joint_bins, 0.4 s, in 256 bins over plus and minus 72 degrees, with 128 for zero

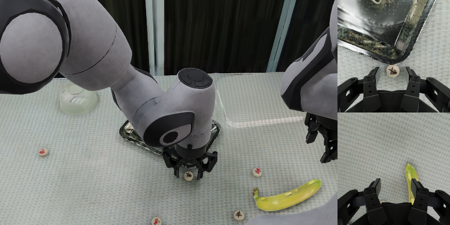R joints -25 -2 0 -153 0 151 5, 377 -426 117, 0 0 -100, -97 -26 0, 54. L joints -15 28 -26 -130 27 153 -97, 383 -111 24, -1 0 -100, -17 -98 0, 46. Camera -142 -34 816, 68 -3 -73, -5 -100 0

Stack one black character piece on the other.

128 128 128 128 128 128 128 163 127 128 128 128 128 128 128 15
